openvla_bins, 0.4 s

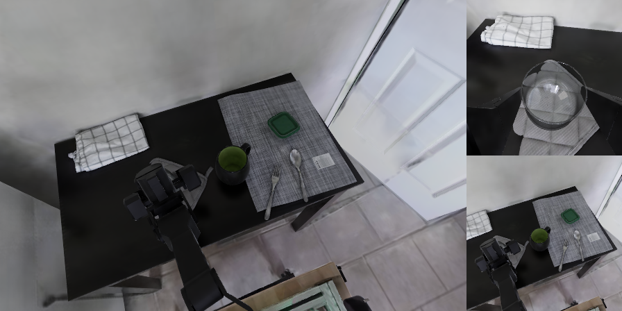R -200 74 717, -38 -25 89, 85 -46 24, 75. Camera 768, 0 -46 -89

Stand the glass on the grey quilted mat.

128 127 127 128 128 127 255
